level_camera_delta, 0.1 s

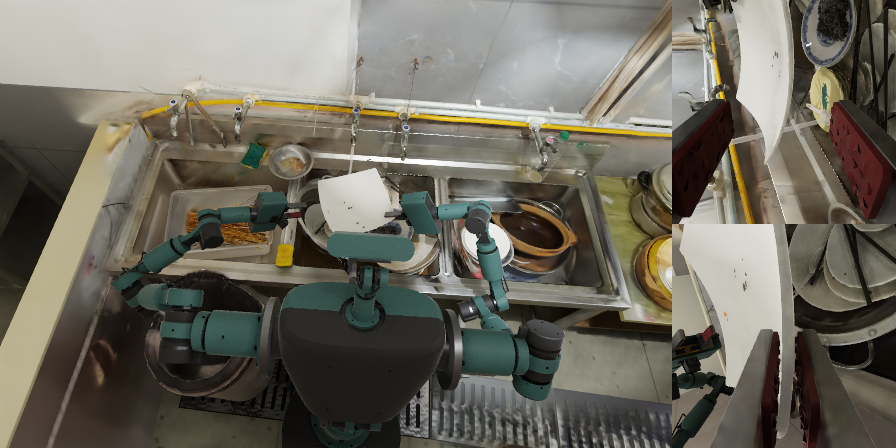R 185 1091 597, -83 53 21, 48 84 -24, 6. L -95 1065 602, 87 39 31, -37 92 -13, 42. Camera 1464, 1 89 46, 100 -2 0

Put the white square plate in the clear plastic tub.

R465487503502496501494 L500500500500500500499
